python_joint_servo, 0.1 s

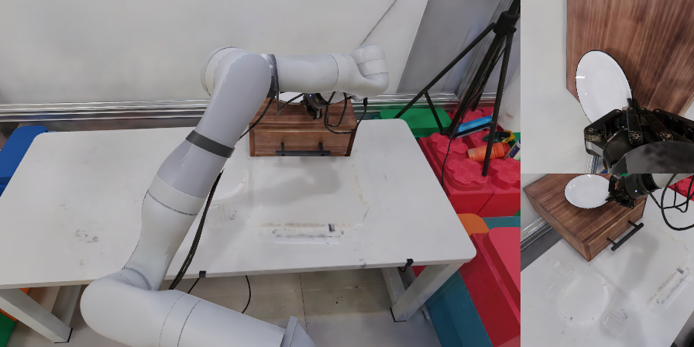R joints -129 -106 307 -59 -67 -75 3, 749 4 189, 55 45 -71, -55 -45 -71, 4. Camera -122 -175 829, 63 24 -74, 35 -94 0
arm.servo_j([-2.245, -1.857, 5.355, -1.022, -1.169, -1.306, 0.046])
arm.gripper.move(0.004)

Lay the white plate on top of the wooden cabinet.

arm.servo_j([-2.258, -1.855, 5.353, -1.032, -1.170, -1.295, 0.058])
arm.gripper.move(0.000)
